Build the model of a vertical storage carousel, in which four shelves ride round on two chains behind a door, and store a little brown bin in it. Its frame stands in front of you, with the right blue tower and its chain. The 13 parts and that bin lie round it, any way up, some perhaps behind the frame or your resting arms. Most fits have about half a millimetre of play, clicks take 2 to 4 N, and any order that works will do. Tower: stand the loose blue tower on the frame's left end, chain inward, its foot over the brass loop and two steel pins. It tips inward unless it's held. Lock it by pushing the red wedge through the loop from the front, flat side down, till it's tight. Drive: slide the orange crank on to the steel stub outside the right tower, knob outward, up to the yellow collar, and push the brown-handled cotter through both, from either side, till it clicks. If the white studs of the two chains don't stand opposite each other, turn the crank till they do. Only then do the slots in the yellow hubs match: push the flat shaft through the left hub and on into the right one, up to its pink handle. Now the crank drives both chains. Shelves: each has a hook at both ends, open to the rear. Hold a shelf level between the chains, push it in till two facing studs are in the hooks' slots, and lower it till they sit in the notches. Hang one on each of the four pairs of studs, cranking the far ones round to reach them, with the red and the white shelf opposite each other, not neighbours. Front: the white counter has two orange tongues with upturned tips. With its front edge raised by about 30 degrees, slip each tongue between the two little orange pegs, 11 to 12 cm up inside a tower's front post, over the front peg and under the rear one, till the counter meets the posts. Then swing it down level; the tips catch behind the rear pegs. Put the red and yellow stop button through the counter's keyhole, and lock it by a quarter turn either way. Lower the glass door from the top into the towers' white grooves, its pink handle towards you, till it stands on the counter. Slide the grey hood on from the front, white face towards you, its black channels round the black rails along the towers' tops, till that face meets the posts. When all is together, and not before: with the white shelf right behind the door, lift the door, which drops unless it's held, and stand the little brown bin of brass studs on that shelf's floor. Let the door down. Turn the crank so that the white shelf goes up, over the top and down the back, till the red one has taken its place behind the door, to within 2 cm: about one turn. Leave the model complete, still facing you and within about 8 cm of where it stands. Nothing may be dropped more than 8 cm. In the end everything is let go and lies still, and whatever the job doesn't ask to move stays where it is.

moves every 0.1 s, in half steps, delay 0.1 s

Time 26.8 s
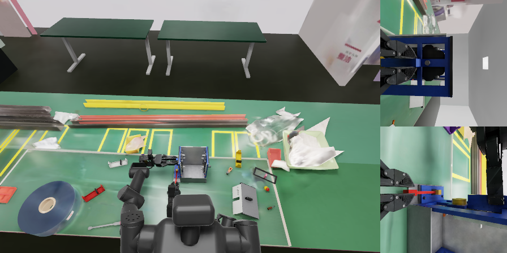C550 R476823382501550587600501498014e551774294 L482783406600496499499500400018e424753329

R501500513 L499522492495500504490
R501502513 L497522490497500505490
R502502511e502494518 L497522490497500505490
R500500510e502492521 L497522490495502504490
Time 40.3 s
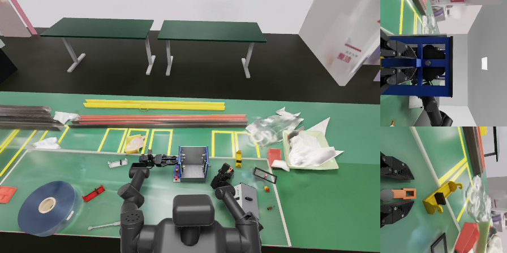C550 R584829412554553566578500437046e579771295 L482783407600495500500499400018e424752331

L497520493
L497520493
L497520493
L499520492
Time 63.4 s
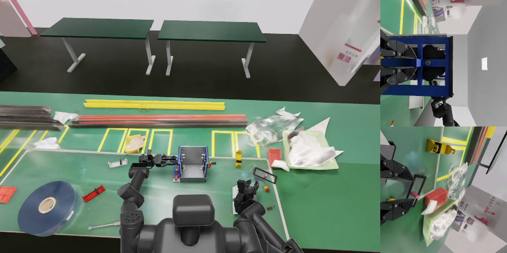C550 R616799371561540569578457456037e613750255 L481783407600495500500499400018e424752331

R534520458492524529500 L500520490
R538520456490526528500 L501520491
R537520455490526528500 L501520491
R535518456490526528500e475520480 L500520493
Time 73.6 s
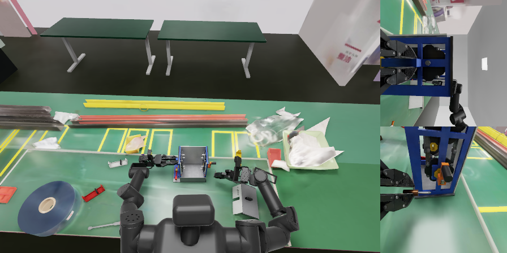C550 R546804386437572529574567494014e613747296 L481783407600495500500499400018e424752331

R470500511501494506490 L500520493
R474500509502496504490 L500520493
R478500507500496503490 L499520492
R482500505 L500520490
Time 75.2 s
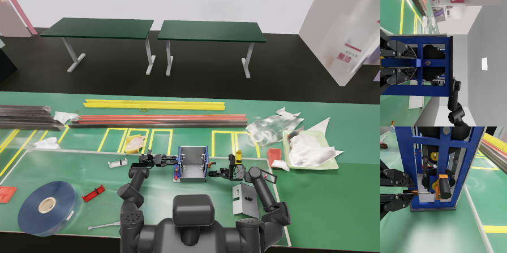C550 R537805389432568526570571499014e608750302 L481783407600495500500499400018e424752331

L499520492
L501520491
R500502503 L501520491
R501502506500498503490 L501520491
R500502510 L500520490
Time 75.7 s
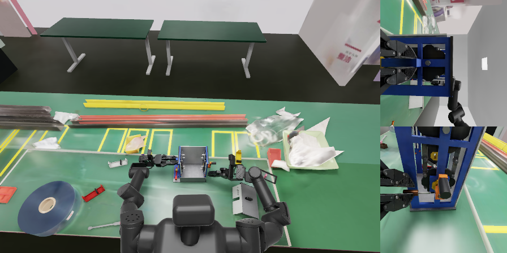C550 R537805389431567526570572500014e607749302 L481783407600495500500499400018e424752331

R502500514 L500520490
R500498510 L501520491
R500498510 L501520491
R499500512 L499520492
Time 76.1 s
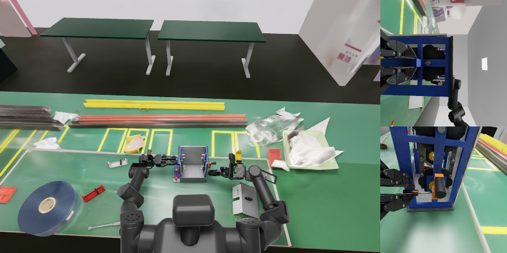C550 R537805391430567526569572500014e607749304 L481783407600495500500499400018e424752331

R500500510 L499520492
R500500510 L500520493
R501500513 L500520493
R499500512 L499520492
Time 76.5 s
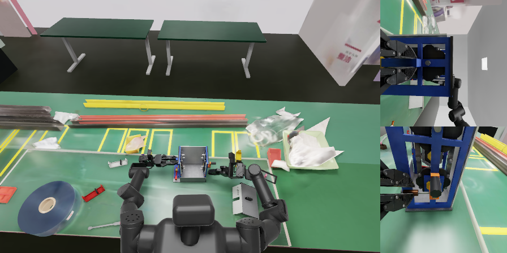C550 R537805393430567525569572500014e606749306 L481783407600495500500499400018e424752331

R500500500 L500520490
R500500500 L501520491
L501520491
L500520490
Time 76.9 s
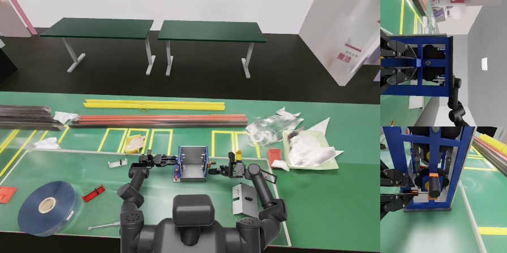C550 R537805394430567526569572500014e605749306 L481783407600495500500499400018e424752331

R501500496 L500520490
R500500490 L501520491
R500500490 L501520491
R500500493 L500520490
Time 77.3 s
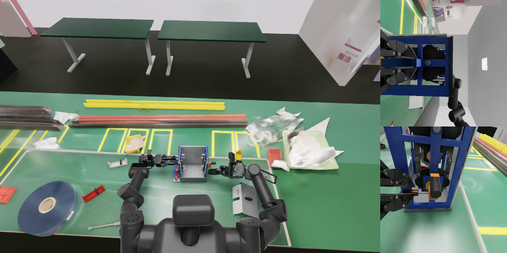C550 R537805393431567526569572500014e606749306 L481783407600495500500499400018e424752330

L500520490
L501520491
L501520491
L500520490
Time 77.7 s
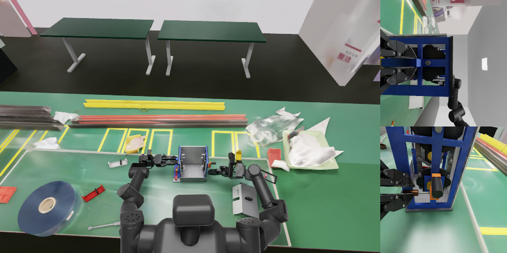C550 R537805392430567526569572500014e606749305 L481783407600495500500499400018e424752330

L500520490
L501520491
L501520491
L500520490
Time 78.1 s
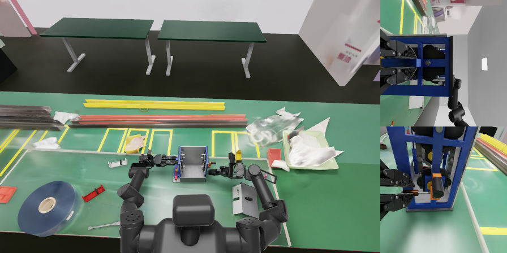C550 R537805392430567526569572500014e606749305 L481783407600495500500499400018e424752330

R502500501 L500520490
R503500507 L501520491
R501500513 L501520491
R500500514 L500520490
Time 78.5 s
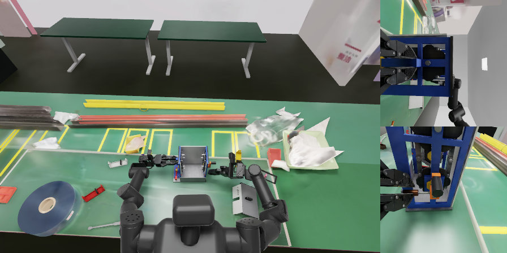C550 R538805393430567526569572500014e606749306 L481783407600495501500499400018e424752330

R498500516 L500520490
R498500516 L501520491
R500500517 L501520491
R501500516 L500520490
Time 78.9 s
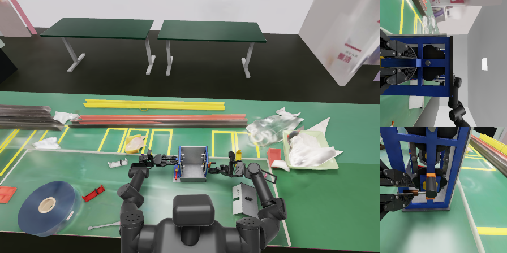C550 R537805396430567526569572500014e604748308 L481783407600495500500499400018e424752330

R501500516 L500520490
R501498516 L501520491
R501498516 L501520491
R501496516 L500520490
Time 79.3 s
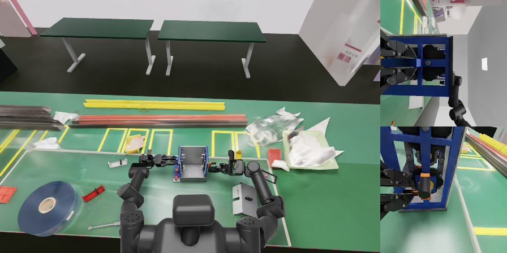C550 R537805398430567526569572500014e603748311 L481783407600495500500499400018e424752330

R501494516 L500520490
R503494517502502501490 L501520491
R503492517 L501520491
R504492515 L500520490
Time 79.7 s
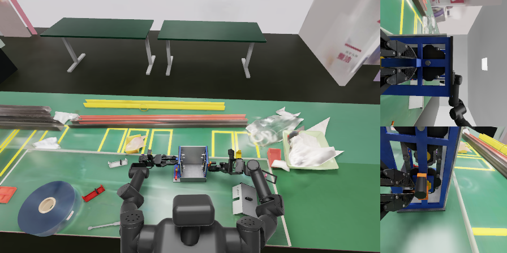C550 R537805399430567525569572499014e602747312 L481783407600495501501499400018e424752330

R504492515 L500520490
R504492512 L500520490
R504492512 L500520490
R504492512 L500520490
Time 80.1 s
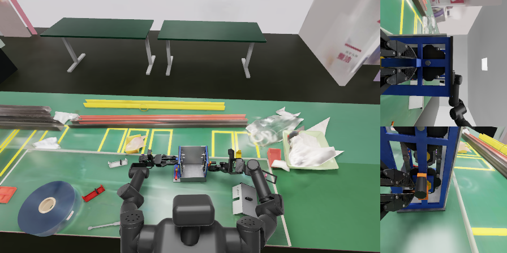C550 R537805400430567525569572499014e602747313 L481783407600495501501499400018e424752331

R504492512 L500520490
R504492512 L500520490
R504492512 L500520490
R504492512503502500516 L499514494498502503522
R504492512503502500516 L500508497499500502522
R502492511503502500514 L501504498500500500518
R498502499500500500506 L501500498500500500507
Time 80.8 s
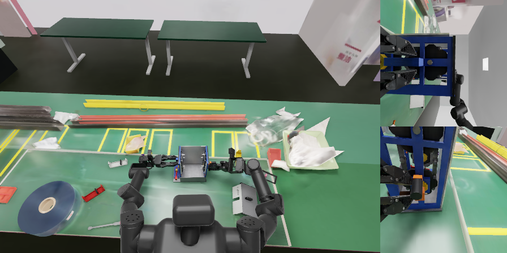C550 R538803402430566527569572500027e603746313 L481784406600496500500499400037e424752331

R517486490 L476504500
R534470483 L450506499
R546462483 L436506504
R544462482 L441498505499494502500
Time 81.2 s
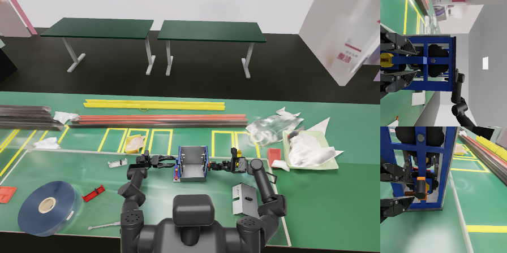C550 R543798400430566527569573500028e606745311 L473785405600496500500499400038e426750333

R525478488 L465498505
R511494495 L487502501
R498502496e508492499
R498502496e508492499
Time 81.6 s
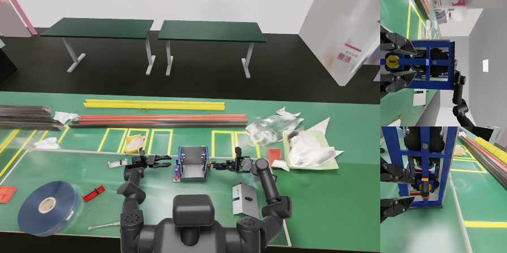C550 R547795398430566527569572499028e608743310 L469784406600496502502499400038e426748334

hold
hold
hold
hold
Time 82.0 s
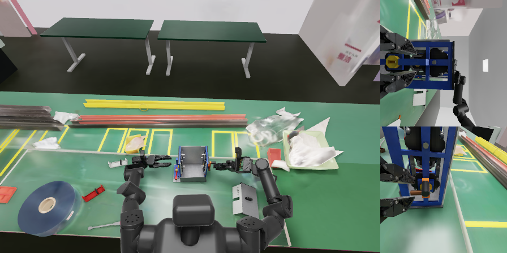C550 R547795398431567527569572500028e609742309 L469784406600496502502499400038e426749334

hold
hold
hold
hold
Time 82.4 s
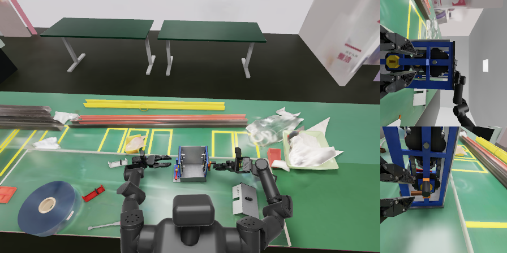C550 R547795398430567527569572500028e610742309 L469784406600496502502498400038e426749334

hold
R508492499513490499515
R515486496524480497515
R522484503530478496511
R520484509531480497500
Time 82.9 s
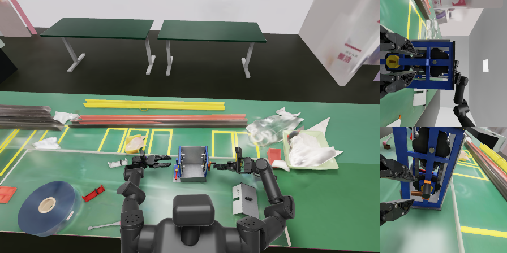C550 R549793398428563528569571518042e611740308 L469784406600496502502498400038e426749334

R516486516528480498500
R511492515527478497500
R506492516528476495500
R506492516528476495500
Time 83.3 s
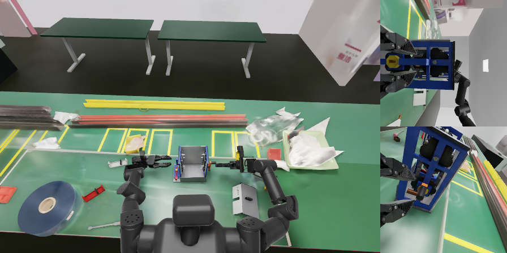C550 R551791401424558529565565540042e614738307 L469784406600496502502498400038e426749334

R504494512526474494500
R503496510525474493500
R503494510525474493500
R503494510525474493500
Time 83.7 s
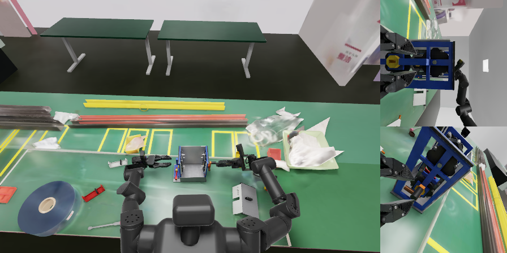C550 R551788404421555525556550566042e615735308 L469784406600496502502498400038e426749334

R504496508523474492500
R503498507521474491500
R503498507521474491500
R501498508521472491500
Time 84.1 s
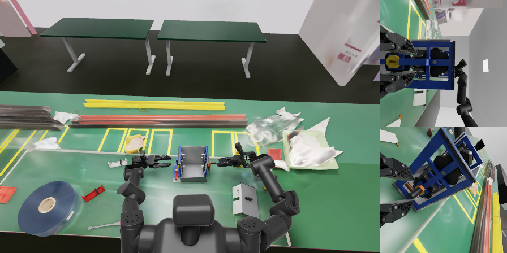C550 R552787405420556519543534583042e614734310 L469784406600496502502498400038e426749334

R500498507520472489500
R500498507518472488500
R500498507519472487500
R500498507519472487500
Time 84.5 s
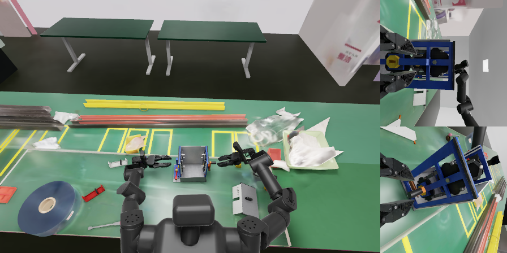C550 R552787406422561510526519595042e612733313 L469784406600496502502498400038e426749334

R501496506519472487500
R500498507518472485500
R501498506516472484500
R500496507515472486500
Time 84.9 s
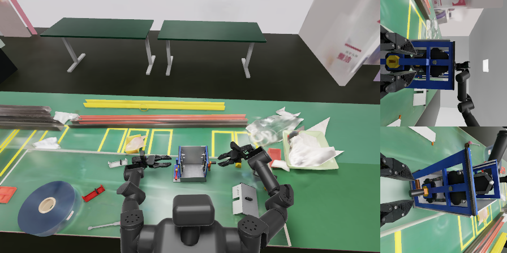C550 R552786406427569502507504600042e609732317 L469784406600496502502498400038e426749334

R501498506510484492500e484504516
R499500504e492508504
R499502502
hold
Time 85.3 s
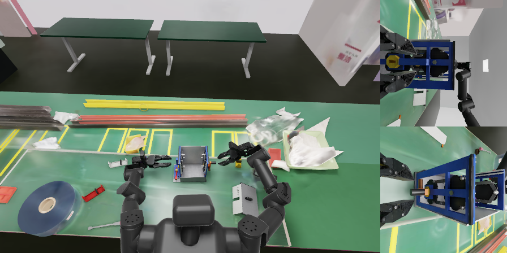C550 R553786407430571500500500600042e608732320 L469784406600496502502498400038e426749334

hold
hold
hold
R488514499
R474528499
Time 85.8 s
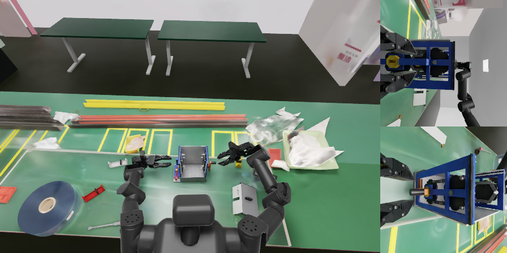C550 R552786407429571500500499600042e607732320 L469784406600496502502498400038e426749334

R480522498
R481520496497498500500
R481520499
R477520498
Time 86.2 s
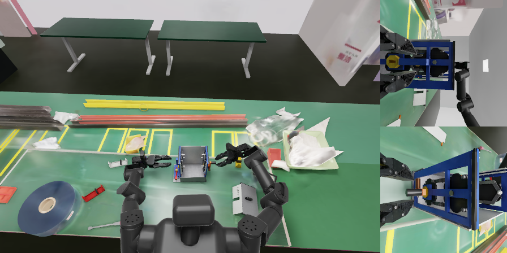C550 R547791407429571499499500600042e605734321 L469784406600496502502498400038e426749334

R488512499
R491512499
R490512500
R488514499
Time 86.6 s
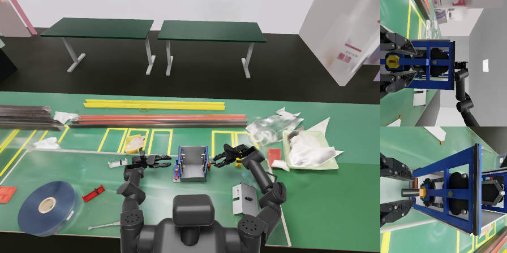C550 R545793407429571499499500600042e604735321 L469784406600496502502498400038e426749334

R488512499
R491512499
R491512499
R491510499
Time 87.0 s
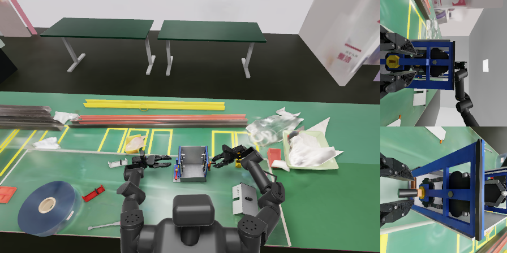C550 R543795407429571499499500600042e603736321 L469784406600496502502498400038e426749334

R496506499500500500468
R497502500500500500468
R499502502500500500475
R500502500500500500490
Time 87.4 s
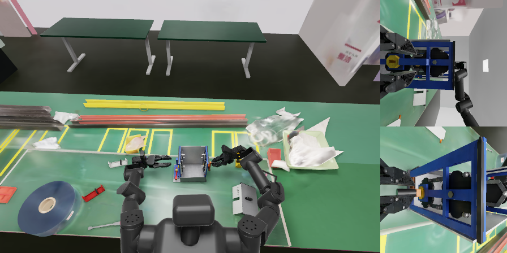C550 R542796407429570499499500600018e603737321 L469784406600496502502498400038e425749334

R500502500500500500493
R500502500500500500493
R500502500500500500493
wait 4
L488500475516502502507
L476502451532504503507
L468510431538506505506e446530445
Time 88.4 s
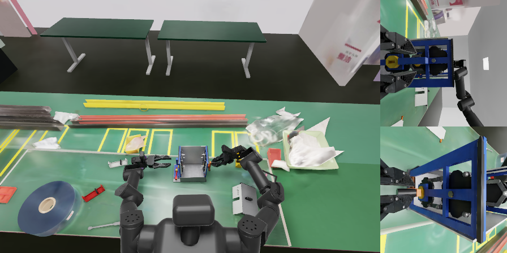C550 R542796407429570499499500600018e602737322 L467784403600497501501507400041e422751331

L471506433538506505500
L469506437538504509500
L470508438537504514500
L470510438536506515500
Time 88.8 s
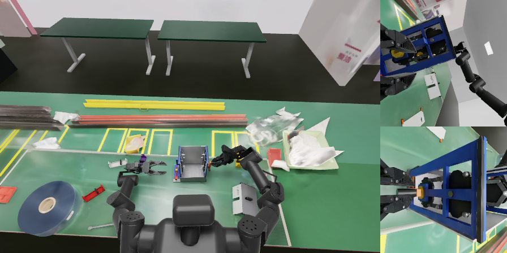C550 R542796407429570499499500600018e602737322 L461785390600504498497534406045e411755320

L471510440535506517500
L472510446533508519500
L469512447532510520500
L470512449532510520500
